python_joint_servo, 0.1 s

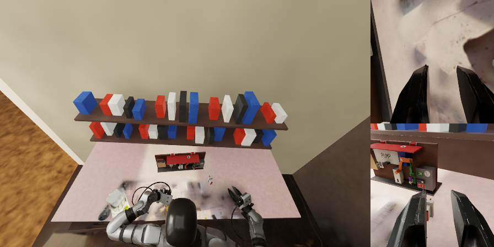R joints 47 -68 -32 -16 79 -18 42, 236 -267 183, 85 53 -4, 53 -85 -1, 23. L joints -11 79 -7 -51 -9 32 -48, 223 103 66, 36 -53 -76, -86 11 -49, 27. Camera -69 12 1021, 70 1 -72, 4 -100 3
right.servo_j([0.814, -1.178, -0.554, -0.273, 1.383, -0.318, 0.734])
right.gripper.move(0.023)
left.servo_j([-0.196, 1.380, -0.127, -0.890, -0.159, 0.554, -0.836])
left.gripper.move(0.027)

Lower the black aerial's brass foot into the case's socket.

right.gripper.move(0.024)
left.servo_j([-0.020, 1.401, 0.021, -0.878, -0.187, 0.495, -0.840])
left.gripper.move(0.028)
